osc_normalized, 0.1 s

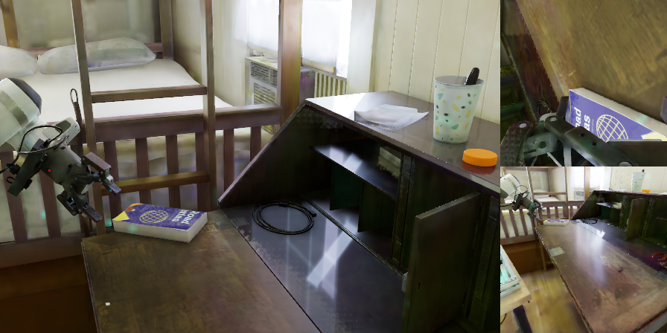R 413 256 80, 46 -64 -61, -35 50 -79, 88. Camera 93 -718 543, 54 76 -35, 82 -58 0

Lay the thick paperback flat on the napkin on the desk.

[0.012, 0.081, -0.003, -0.069, -0.048, 0.003, -1.00]
